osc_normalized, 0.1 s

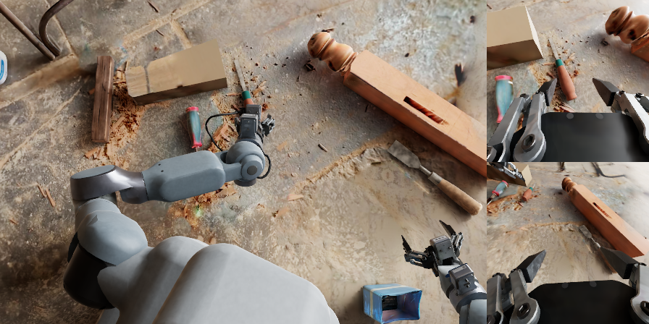R 352 -365 245, 57 42 -71, 72 -67 18, 101. L 485 162 124, 62 17 -77, 36 -93 9, 69. Camera 110 29 1431, 17 8 -98, 42 -91 0

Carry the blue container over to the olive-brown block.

[-0.059, -0.017, 0.004, -0.045, 0.020, 0.104, -1.00, -0.040, -0.030, 0.007, 0.006, -0.056, -0.088, -0.50]
